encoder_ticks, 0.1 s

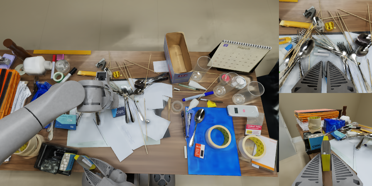R joints -95 -36 -36 -128 14 -33 15, 381 125 48, 44 77 -47, 86 -50 0, 30. L joints -3 10 117 -49 -155 37 45, 650 67 27, 26 1 -97, 4 -100 0, 13. Camera 404 -78 812, 34 2 -94, 3 -100 -1
965,1638,1643,592,2212,1674,2215,30,2018,2165,3384,1490,282,2466,2562,13

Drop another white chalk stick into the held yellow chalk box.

965,1638,1643,592,2212,1674,2215,28,2013,2176,3387,1476,286,2464,2562,15
